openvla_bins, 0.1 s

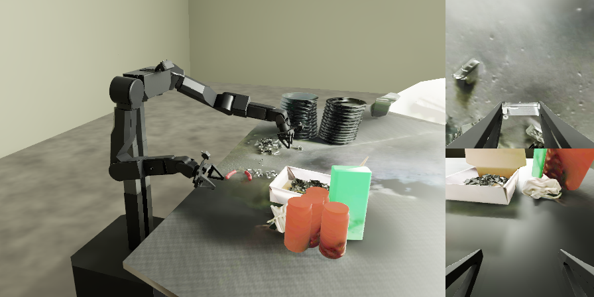R -24 144 1688, 87 45 -19, -35 31 -89, 99. L 369 -19 2188, 31 92 25, -39 36 -85, 46. Camera 787, 0 -94 -34

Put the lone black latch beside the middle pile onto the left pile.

128 128 128 128 128 128 253 129 131 132 127 119 124 77
